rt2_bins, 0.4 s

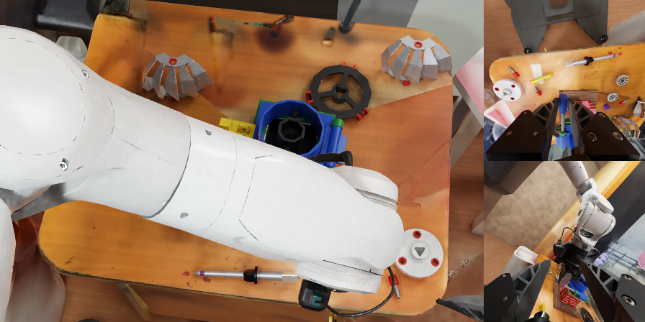R 204 -189 215, 37 93 8, 69 -33 64, 51. L 340 -81 110, 28 2 -96, 25 96 9, 14. Camera 95 19 924, 39 -1 -92, -2 -100 0

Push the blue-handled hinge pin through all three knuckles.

0 128 128 128 128 128 128 97 133 126 128 132 126 128 255
